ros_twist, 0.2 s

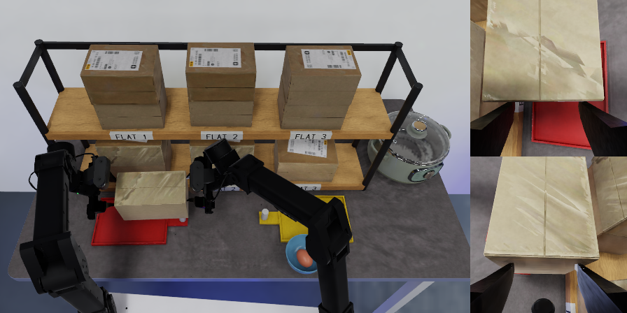R 332 100 177, 16 69 -71, 96 7 28, 65. L 308 313 183, 30 -44 -85, -95 -7 -30, 65. Camera -246 -16 1084, 61 -1 -79, 2 -100 2

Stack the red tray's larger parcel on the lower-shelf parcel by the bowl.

right_twist: {linear: {x: 0.005, y: -0.146, z: 0.021}, angular: {x: 0.09, y: -0.35, z: 0.00}}
right_gripper: {position: 0.066}
left_twist: {linear: {x: -0.002, y: -0.140, z: 0.022}, angular: {x: 0.00, y: -0.34, z: -0.06}}
left_gripper: {position: 0.066}
